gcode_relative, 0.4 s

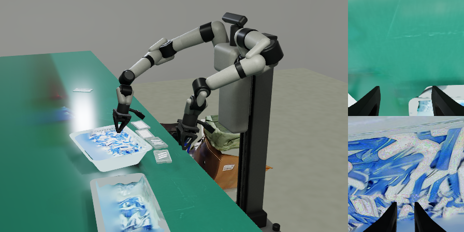R 541 -91 101, 26 3 -96, -5 100 2, 16. L 357 294 160, 26 -1 -97, 7 100 1, 47. Camera 885 1717 839, -31 -89 -34, -95 33 0

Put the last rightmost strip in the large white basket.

T1 G91 G1 X-47.3 Y-24.2 Z16.8 A-0.2 B-2.7 C-6.9 S21.3
T2 G91 G1 X0.0 Y0.0 Z0.0 A0.0 B0.0 C0.0 S47.8
